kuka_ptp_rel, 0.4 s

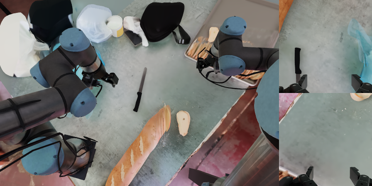R joints 94 -61 111 -139 -90 -1, 544 -185 110, -1 0 -100, -9 100 0, 74. L joints 56 -102 140 -128 -90 -34, 340 290 212, 0 1 -100, 0 100 1, 87. Camera 84 -9 871, 34 18 -92, 22 -97 -11

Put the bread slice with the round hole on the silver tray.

R: PTP_REL {A1 7.18, A2 -2.86, A3 12.65, A4 -9.64, A5 -0.03, A6 5.38}
R: GRIP(73.7)
L: GRIP(87.2)
